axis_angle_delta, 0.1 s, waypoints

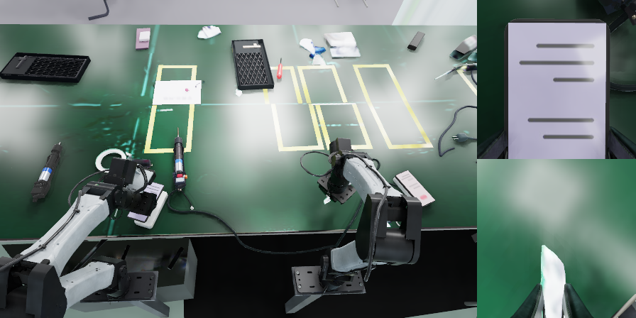R 250 -359 64, 9 -13 -99, -79 -61 1, 15. L 234 254 82, 37 -13 -92, -32 -95 1, 64. Camera -170 -12 903, 57 -4 -82, -4 -100 2

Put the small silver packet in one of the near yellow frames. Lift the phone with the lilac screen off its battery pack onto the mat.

right position: 0.1 0.0 0.2; rotation: 0.25 -0.02 0.97 0.7; gripper: 0.9
left position: 0.4 -0.1 0.6; rotation: -0.28 -0.95 0.16 1.4; gripper: 5.8
